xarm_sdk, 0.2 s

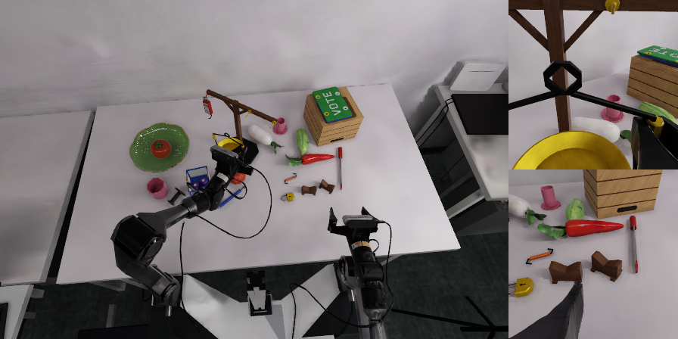R 171 -308 132, 93 -5 -36, -7 -100 -3, 99. L 392 20 219, 85 -51 -13, -51 -86 -1, 10. Camera -148 1 1034, 49 -1 -87, -7 -100 -3
right.set_servo_cartesian([171.1, -307.9, 132.3, -175.1, -68.8, -8.3])
right.set_gripper_position(850)
left.set_servo_cartesian([391.8, 20.4, 218.8, -174.1, -82.3, -36.7])
left.set_gripper_position(84)

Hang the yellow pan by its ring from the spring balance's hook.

right.set_servo_cartesian([171.2, -308.0, 132.4, -175.2, -68.8, -8.3])
left.set_servo_cartesian([408.6, 52.1, 224.5, -159.9, -84.6, -51.3])
left.set_gripper_position(0)
